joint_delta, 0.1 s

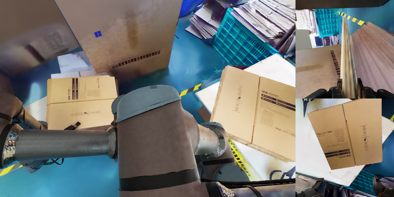R joints 44 -127 109 -95 -71 -41, 373 -301 444, 49 -3 -87, 2 100 -3, 88. L joints 224 -31 102 -92 -137 84, -202 530 -131, 97 5 -24, -24 15 -96, 29. Camera -125 20 756, 35 27 -90, 60 -80 0

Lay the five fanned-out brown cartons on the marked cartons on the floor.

L500500500500500500519
